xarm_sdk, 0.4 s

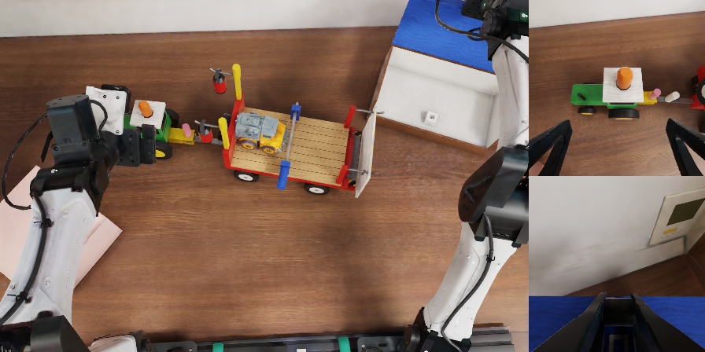R 618 -419 264, 79 -31 -53, -37 -93 -1, 24. L 399 260 180, 70 -10 -70, -14 -99 1, 90. Camera 23 28 898, 36 -2 -93, -4 -100 0
right.set_servo_cartesian([617.6, -419.4, 263.9, -179.1, -58.1, -22.3])
right.set_gripper_position(205)
left.set_servo_cartesian([399.3, 260.2, 180.3, 179.2, -45.3, -7.3])
left.set_gripper_position(765)

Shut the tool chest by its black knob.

right.set_servo_cartesian([584.1, -407.7, 268.1, -179.1, -57.2, -22.3])
right.set_gripper_position(178)
left.set_servo_cartesian([399.2, 260.2, 180.3, 179.2, -45.2, -7.3])
left.set_gripper_position(772)
